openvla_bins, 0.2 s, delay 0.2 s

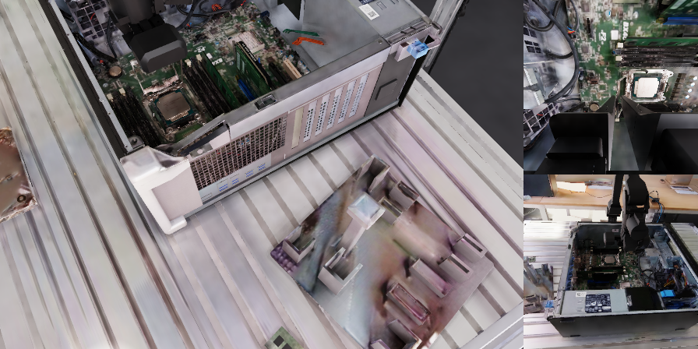R -169 -181 614, -2 46 89, 52 77 -38, 9. Camera 554, 0 -45 -89

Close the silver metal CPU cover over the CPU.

128 125 125 128 128 128 63
